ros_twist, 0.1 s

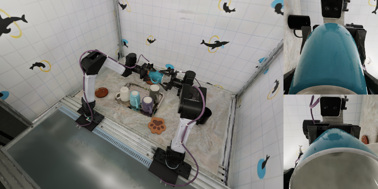R 376 -42 232, 0 100 -1, -2 -1 -100, 95. L 376 11 228, 1 -100 -2, 5 -2 100, 71. Camera -249 -264 783, 58 34 -74, 51 -86 0

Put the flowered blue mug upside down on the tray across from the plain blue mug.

right_twist: {linear: {x: 0.000, y: 0.000, z: 0.000}, angular: {x: 0.00, y: 0.00, z: 0.00}}
right_gripper: {position: 0.096}
left_twist: {linear: {x: 0.000, y: 0.000, z: 0.000}, angular: {x: -0.02, y: 0.00, z: -0.05}}
left_gripper: {position: 0.054}
